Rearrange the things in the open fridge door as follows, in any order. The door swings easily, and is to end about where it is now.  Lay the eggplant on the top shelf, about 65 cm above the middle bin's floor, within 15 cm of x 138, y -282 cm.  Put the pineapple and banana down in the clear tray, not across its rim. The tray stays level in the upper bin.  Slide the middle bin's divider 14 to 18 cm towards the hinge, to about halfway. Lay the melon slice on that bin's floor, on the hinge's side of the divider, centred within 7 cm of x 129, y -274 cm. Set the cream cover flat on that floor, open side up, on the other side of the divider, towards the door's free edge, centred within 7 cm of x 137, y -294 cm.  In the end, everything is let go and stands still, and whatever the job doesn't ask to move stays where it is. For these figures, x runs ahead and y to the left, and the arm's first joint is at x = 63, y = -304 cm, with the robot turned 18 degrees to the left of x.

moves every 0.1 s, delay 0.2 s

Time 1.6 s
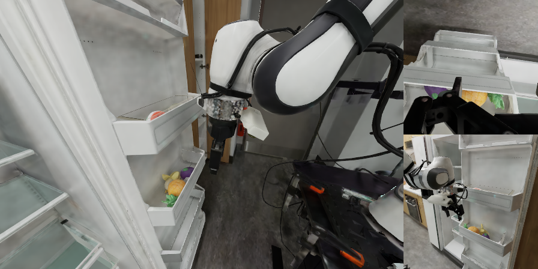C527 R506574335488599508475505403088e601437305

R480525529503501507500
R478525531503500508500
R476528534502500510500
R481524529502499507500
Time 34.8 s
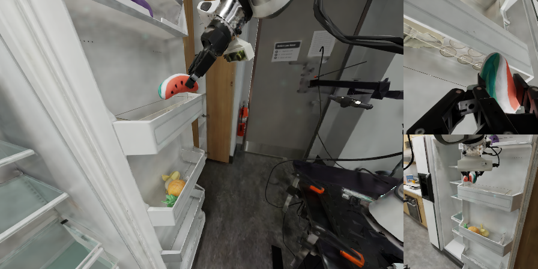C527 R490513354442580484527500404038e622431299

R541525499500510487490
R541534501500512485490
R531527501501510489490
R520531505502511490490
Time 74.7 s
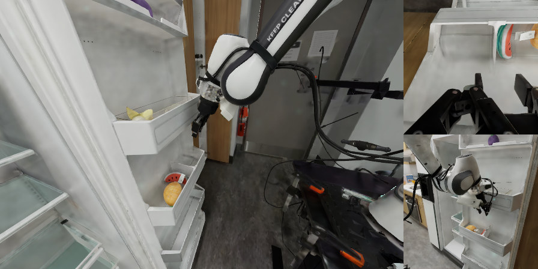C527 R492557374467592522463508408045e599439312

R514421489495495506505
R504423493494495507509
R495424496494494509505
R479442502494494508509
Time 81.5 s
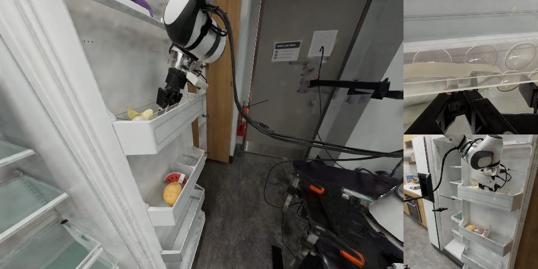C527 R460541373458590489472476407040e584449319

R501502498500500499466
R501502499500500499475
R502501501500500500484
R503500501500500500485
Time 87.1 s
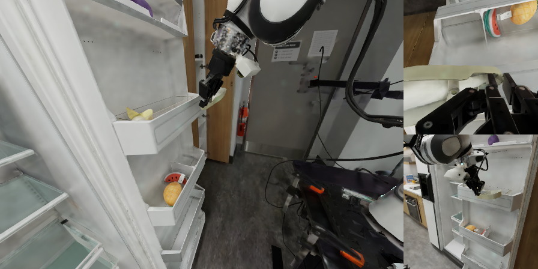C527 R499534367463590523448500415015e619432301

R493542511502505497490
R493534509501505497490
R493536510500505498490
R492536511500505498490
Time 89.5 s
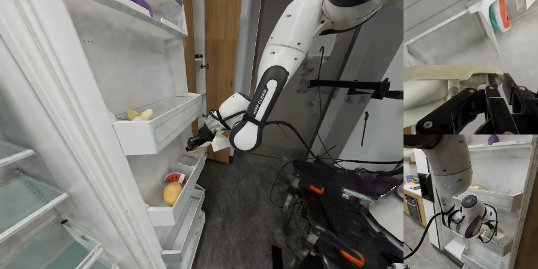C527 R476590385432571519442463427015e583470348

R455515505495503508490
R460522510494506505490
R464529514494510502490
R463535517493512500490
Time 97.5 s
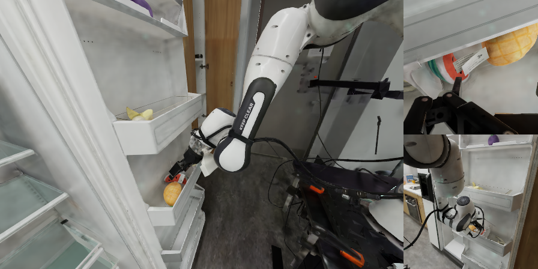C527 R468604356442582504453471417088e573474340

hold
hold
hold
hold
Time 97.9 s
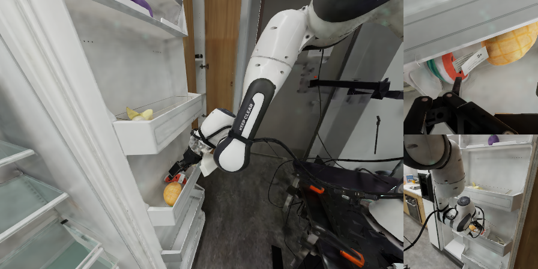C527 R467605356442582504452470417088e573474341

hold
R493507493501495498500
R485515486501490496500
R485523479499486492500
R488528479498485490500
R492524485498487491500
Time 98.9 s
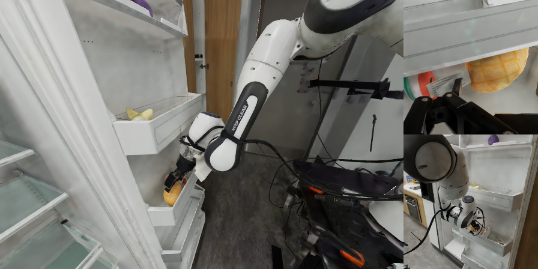C527 R464614347455589492462473412088e572481344

R496514496499496500500
R496512496500496500500
R496511496500496500500
R497509497500497500500
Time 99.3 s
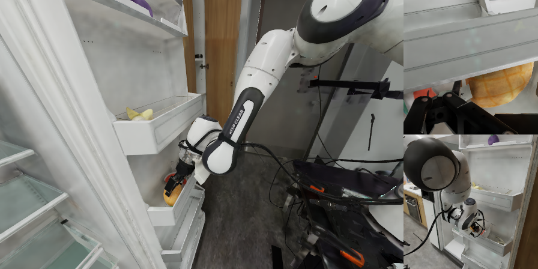C527 R464618346456589489463472411088e571484346

R497509497500497500500
R497510497500497500500
R497508497500497500500
R498506498500497500500
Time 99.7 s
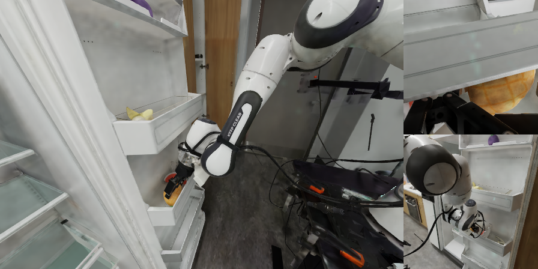C527 R464621345457589488464471411088e571487346

R498503499
R498502499
hold
R499502499
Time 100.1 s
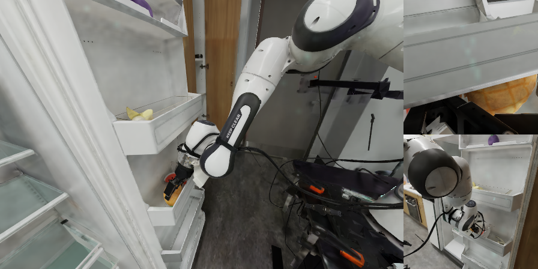C527 R463622345457590488464471411088e571488347

R500502499
hold
hold
hold
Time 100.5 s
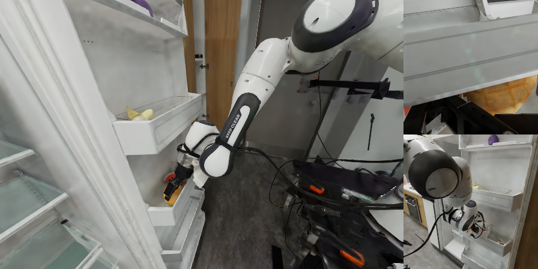C527 R463622345457589487466471410088e571488347

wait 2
R499502500
R497505499
R497505499
R497505499
R498503499
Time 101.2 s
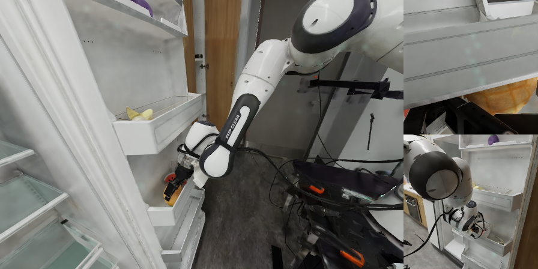C527 R463623345457589487467471410088e570489347

R498502499
hold
hold
hold
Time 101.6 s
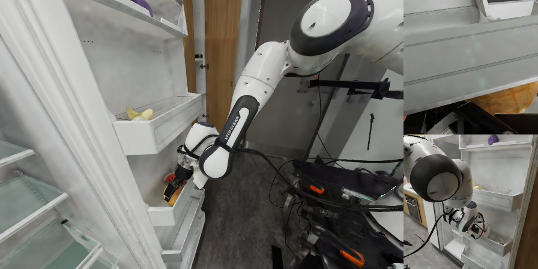C527 R462623345457589487467471410088e570490347

hold
hold
hold
R501501502
R501500502
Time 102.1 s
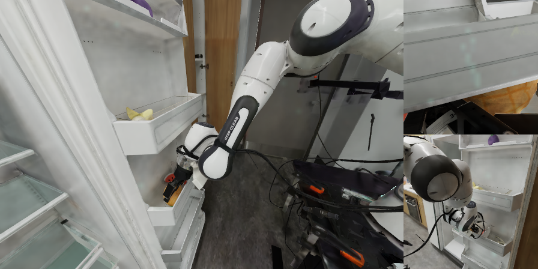C527 R462623344457589487467471410088e570490347

R501500502501500500460
R501500502501500500460
R501500501501500500460
R501500500500500500460
R502500500500500500460
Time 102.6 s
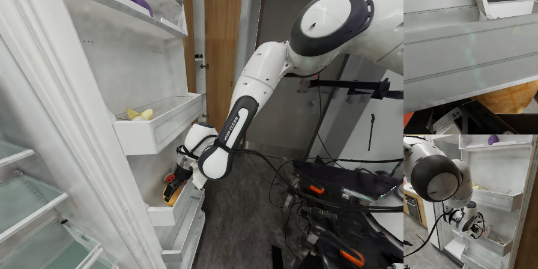C527 R462623345457589487467471410074e570490347

R502500500500500500460
R502500500500500500460
hold
hold
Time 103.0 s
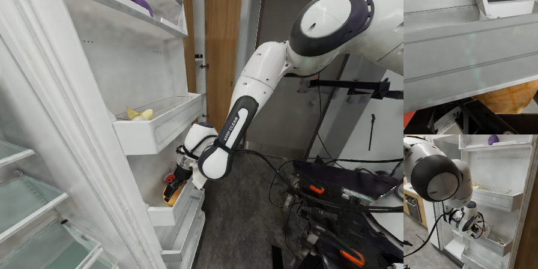C527 R462624345457589487466471410074e570490347

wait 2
R504491502501500502490
R506483505501500505490
R508476506502500507490
R510470507503500508490
R509474504502499506490
R507480501501499503490
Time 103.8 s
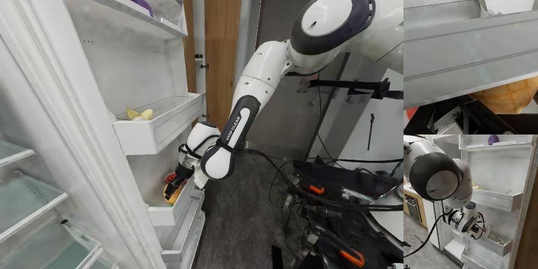C527 R463620347451587490467471410074e571488347

R504485498
R501488497
R501490496
R500491496
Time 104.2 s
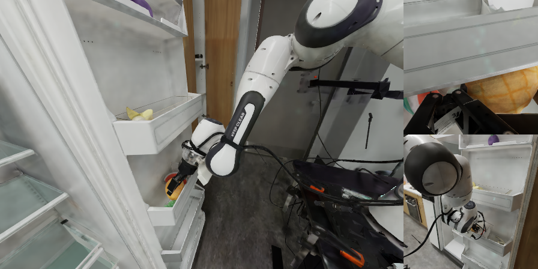C527 R464618348451586490467471410074e573485348

R500492497
R500494497
R500496498
hold
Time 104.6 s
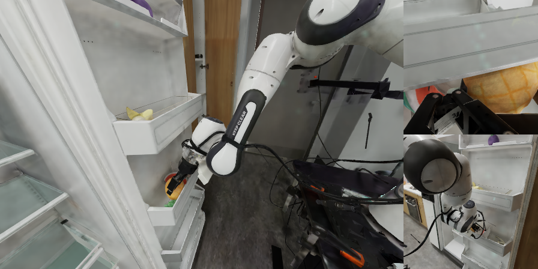C527 R464616347450586490469471409074e573484348

hold
hold
hold
hold
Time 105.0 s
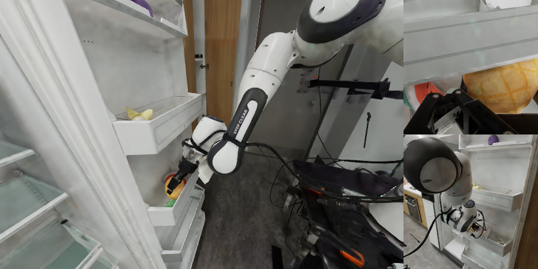C527 R465615347450586490469471409074e574483348

R498489504501504504490
R496477508502507508490
R499462514503511512490
R504451519504515514490
R514440520505517512490
R521433518505518510490
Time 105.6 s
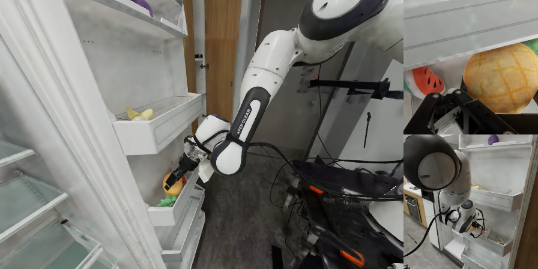C527 R463607350439579495465467412074e575479346

R533430514505517502490
R543429512505515495490
R551441509504511486490
R555454507502507480490
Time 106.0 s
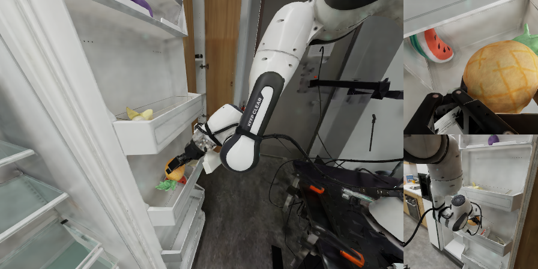C527 R470587354434574509453468418074e579463336

R547469505501505481490
R541479506499503479490
R535488505498502477490
R533479505497502477490
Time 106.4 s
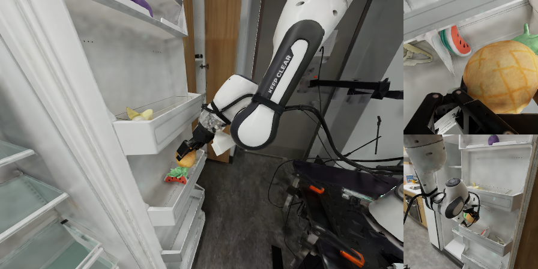C527 R482578356448584512446478419073e588449326

R532465506497504479490
R530445505497505483490
R531431505498506486490
R526421505497505492490
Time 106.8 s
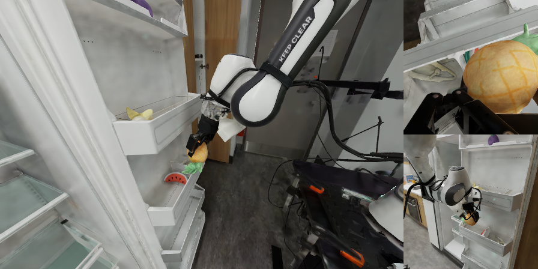C527 R493573357469594510440489421073e597441317

R521416504496504498490
R510415505494501502490
R501416506493499505490
R493416508491497507490
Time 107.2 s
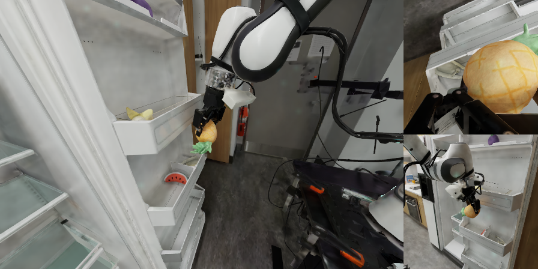C527 R502548361475596510433490426073e611434305

R488417510490496508490
R481417513490495510490
R476418515490495511490
R465422518490496513490
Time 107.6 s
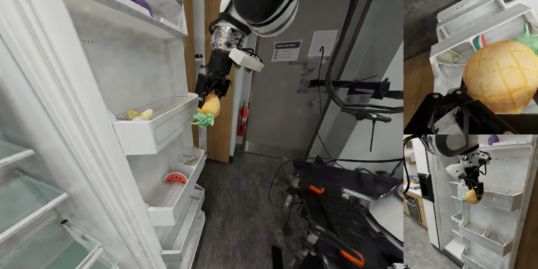C527 R502524365469595503433480428073e618432300

R456427521490496513490
R449445522492496513490
R443463524493496512490
R440478525494496511490
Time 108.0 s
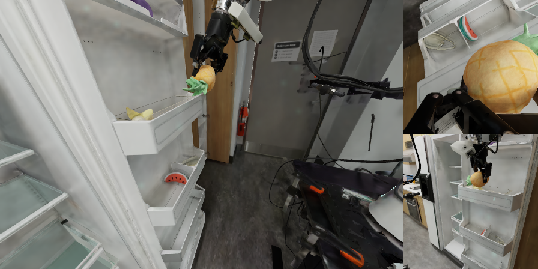C527 R496505370459591498435469430073e618432301

R451489519495495508490
R451499520497496508490
R449506520498496508490
R445510522499497509490
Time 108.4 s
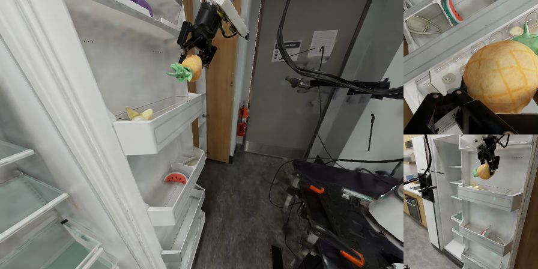C527 R485502377453588495437462432073e612434308

R450509517499496509490
R450515516500496508490
R450519516501496508490
R448524516501496508490
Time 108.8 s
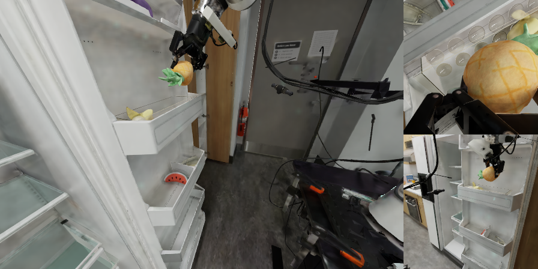C527 R477506382450586495439460432073e606436314

R455519512501496507490
R461525510501494505490
R466530508501493504490
R469533508501492503490
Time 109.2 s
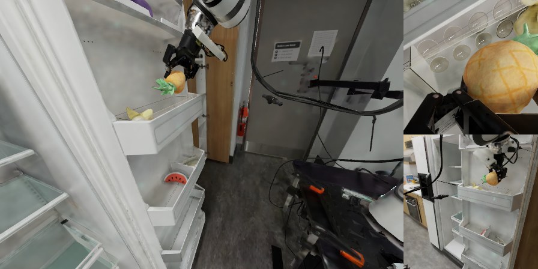C527 R469516385448585495441460430073e599441320

R473525506501493503490
R480522502501493502490e481514509
R487517498501493501490e485510505
R491515496501493501490
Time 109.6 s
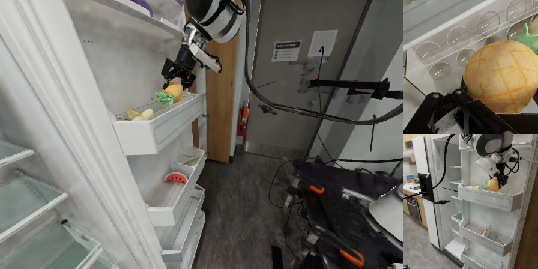C527 R467525387449586494443461427073e596443323

R493512495500493501490
R493512496500494501490
R494512496500494500490
R493512496500494500490
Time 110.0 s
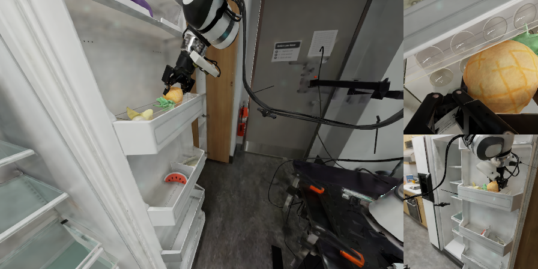C527 R467528386451587493445463425073e594444324

R493512496499494500490
R493513496499494500490
R493513497499494500490
R492511497500495501490
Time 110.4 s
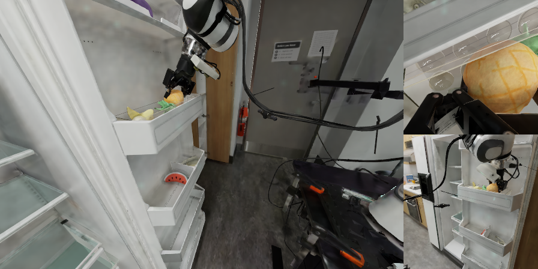C527 R468531386452587492446463424073e594445324

R492508498500495501490
R491505498500496501490
R491503498500496501490
R491502498500497502490
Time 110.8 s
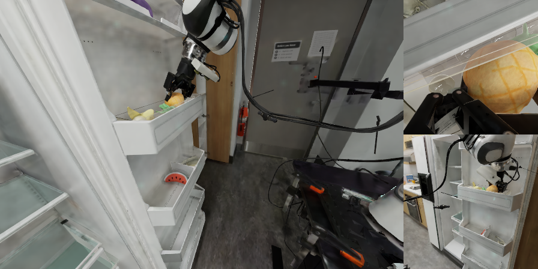C527 R468533386453588491447464423073e593445325

R491502498500497502490
R491502498500497502490
R491502498499497502490
R492501500
R494500501
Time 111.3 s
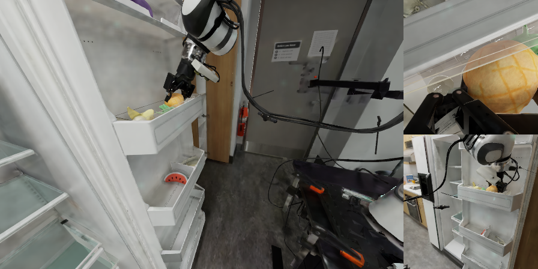C527 R467534385452587490449463422073e592446325

R496499502
R498498501
hold
hold
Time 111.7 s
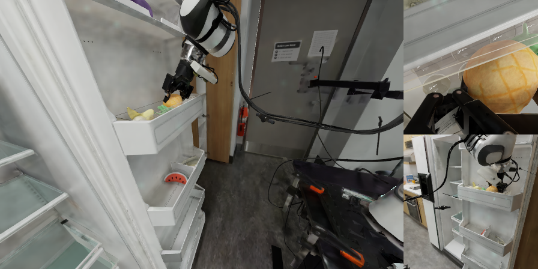C527 R465534385451587489450462422073e591447326

hold
hold
hold
R501500500500500499515
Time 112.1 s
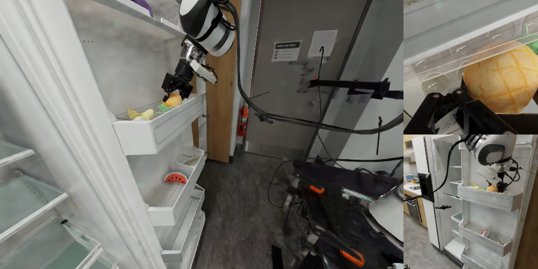C527 R465534385451587489450462422073e591447326

R501500500500500499515
R501500500500500500515
R500500500501501500509
hold
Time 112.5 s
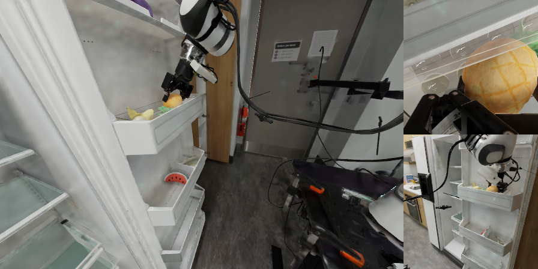C527 R466534385452587489450462422088e591447326

hold
hold
hold
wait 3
R502501500
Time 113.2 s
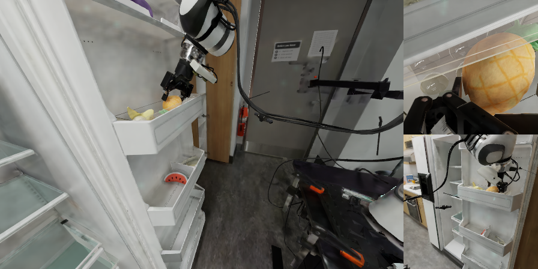C527 R465533385451587489451462422088e591447326

R502502500
R503502500
R502501500
R502500500
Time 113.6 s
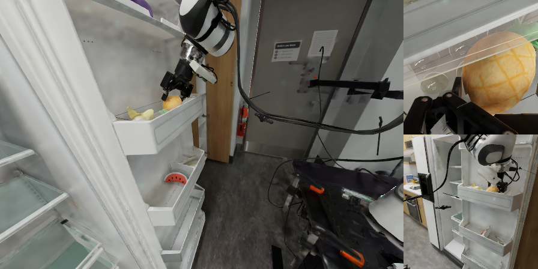C527 R465534385451587490450462422088e591447326

hold
R501499500
hold
hold
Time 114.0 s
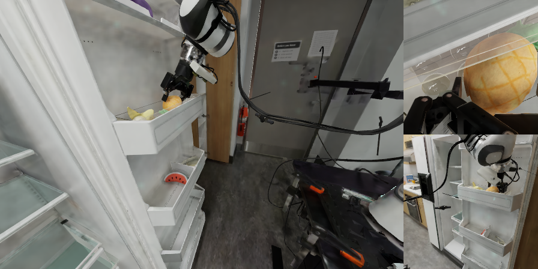C527 R466534385451587490450463422088e592446325

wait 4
R507487498503499499500
R514474497508498498500
R527459493512497496500
R538450487515496495500
R547459482514496494500
R552473478511496493500
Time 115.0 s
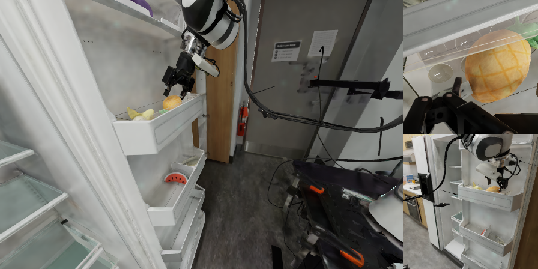C527 R470525386454589498451473417088e597442320

R554486477509497493500
R541496483506498495500
R538506484505498495493
R537513484505498496493
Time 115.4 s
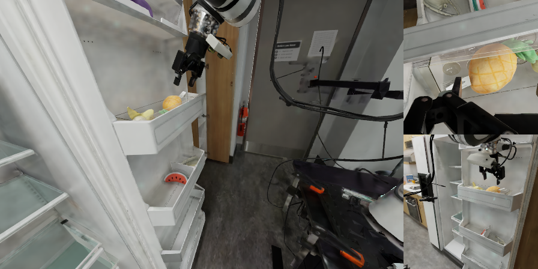C527 R484517380460591507452486413088e607435311

R539519484505498495494
R529514487504498497500
R526519488504498497491
R523524489504498498491
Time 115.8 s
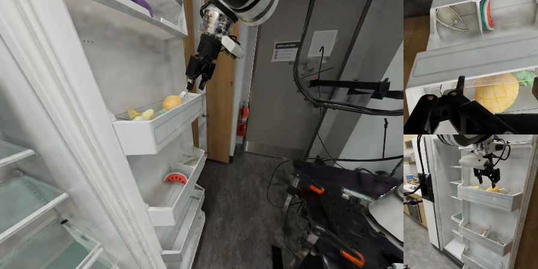C527 R495522376465593511453492412081e614433305

R524532488505498497492
R517524491504498498500
R506527494504498498493
R496531497504499499493
